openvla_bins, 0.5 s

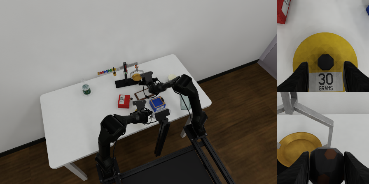R 50 -110 1398, -25 -45 86, 96 -26 15, 33. L 15 138 1242, -6 0 100, 99 -9 5, 35. Camera 1181, 0 -58 -81

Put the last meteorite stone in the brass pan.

97 127 154 119 132 137 59 128 128 127 128 128 128 96
